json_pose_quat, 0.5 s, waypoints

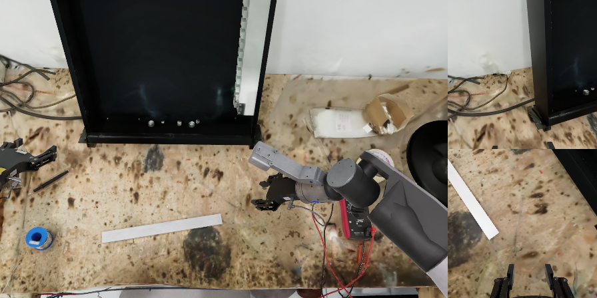R 378 -179 91, 19 45 -87, 88 -47 -5, 44. L 464 330 152, 77 -21 -60, -26 -97 0, 70. Camera 137 -17 860, 42 -9 -90, -3 -100 9
{"right": {"position": [0.378, -0.179, 0.091], "rotation": [0.150, -0.833, -0.493, -0.203], "gripper": 0.044}, "left": {"position": [0.464, 0.330, 0.152], "rotation": [0.058, 0.887, -0.117, 0.442], "gripper": 0.070}}

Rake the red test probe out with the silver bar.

{"right": {"position": [0.337, -0.089, 0.061], "rotation": [0.210, -0.640, -0.714, -0.189], "gripper": 0.043}}
